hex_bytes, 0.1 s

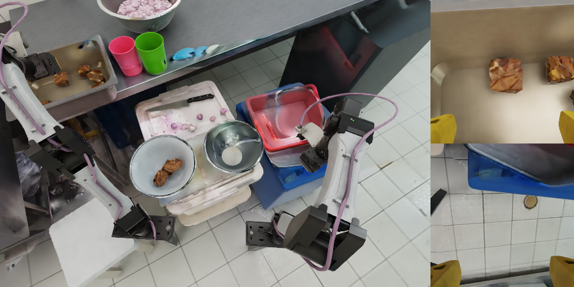R 320 659 293, 14 98 14, 84 -19 51, 60. L -543 519 530, -20 73 66, 93 -8 37, 71. Camera 840, 0 88 47, 100 0 0

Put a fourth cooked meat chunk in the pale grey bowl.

8008008008008008005DE7E48069187F87E47F63CC
